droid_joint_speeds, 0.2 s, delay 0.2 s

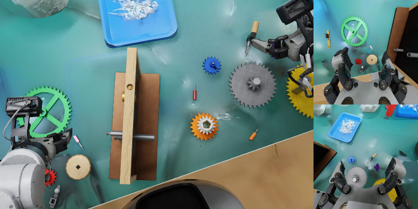R joints -88 -74 113 -116 -59 -26 65, 453 -349 231, 78 21 -60, 26 -97 0, 121. L joints 89 -79 -87 -122 76 -4 -84, 378 232 162, 45 -9 -89, -23 -97 -2, 88. Camera 233 5 946, 17 -5 -98, -30 -96 0

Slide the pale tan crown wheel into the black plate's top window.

[0.00, 0.00, 0.00, 0.00, 0.00, 0.00, 0.00, 0.00, -0.24, 0.92, 0.72, 0.19, -0.54, 0.83, -0.02, 0.27]
